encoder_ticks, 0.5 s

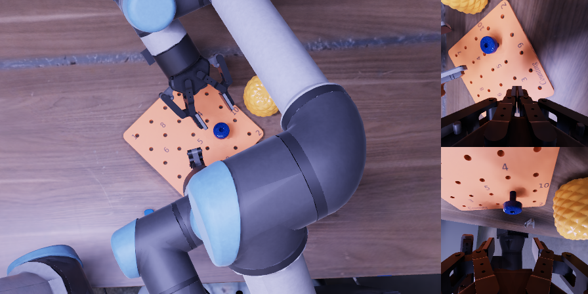R joints -160 -47 72 -57 -100 -6, 429 5 109, -73 -45 -52, 53 -85 0, 52. L joints -249 -102 145 -135 -68 11, 318 45 97, 36 10 -93, -92 -16 -37, 1. Camera 153 19 1257, 18 -2 -98, -9 -100 0
231,1515,2866,1404,911,1978,52,-787,886,3701,510,1271,2172,1

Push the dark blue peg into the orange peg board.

233,1511,2864,1404,912,1979,52,-787,885,3699,510,1271,2173,0
